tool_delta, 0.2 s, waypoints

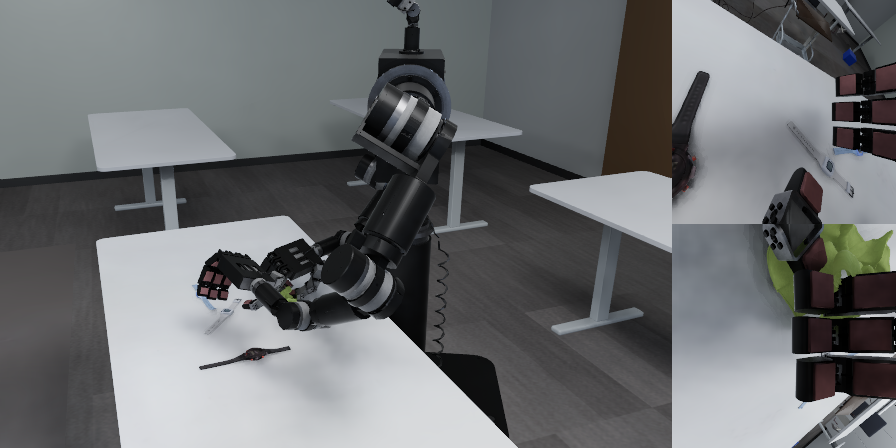R -177 914 1829, -2 69 -72, -100 -8 -5, 0, tips -19 95 156, -21 81 112, -25 101 90, -23 120 66. L -284 823 1618, 13 59 80, 98 6 -20, 67, tips -25 -97 159, -19 -166 176, -25 -189 153, -23 -207 124. Base. Camera 930, 0 34 94, 100 0 0

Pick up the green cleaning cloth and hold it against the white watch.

R500500500500500500500t500500500m500500500r500500500 L500500500500500500499t500500500i500500500m500500500r500500500 B500500500
